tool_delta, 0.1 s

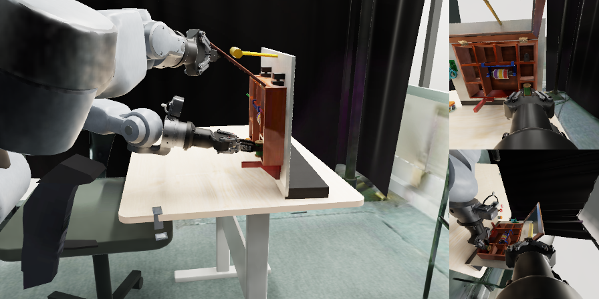R -16 65 922, 46 14 88, 6 -99 12, 0. L 86 291 947, 98 20 9, 9 0 -100, 22. Camera 406, 0 30 95, 100 0 0

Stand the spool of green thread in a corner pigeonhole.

L500501518500500500486
